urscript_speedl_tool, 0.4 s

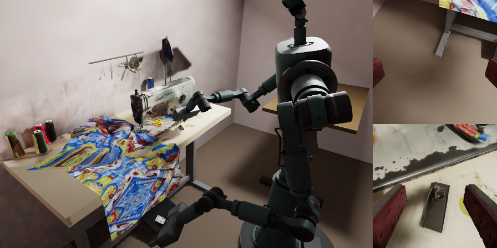R -34 648 1308, -33 79 52, 84 0 54, 46. L -114 811 654, -64 75 18, 29 2 96, 86. Base. Camera 690, 0 45 89, 100 0 0

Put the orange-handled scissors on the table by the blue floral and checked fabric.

speedl(in_tool([0.006, -0.018, 0.009, 0.09, 0.03, -0.05]), a=5) # right
rq_move(118) # right
speedl(in_tool([0.000, 0.000, 0.000, 0.00, 0.00, 0.00]), a=5) # left
rq_move(0) # left
set_base([0.000, 0.000, 0.002])
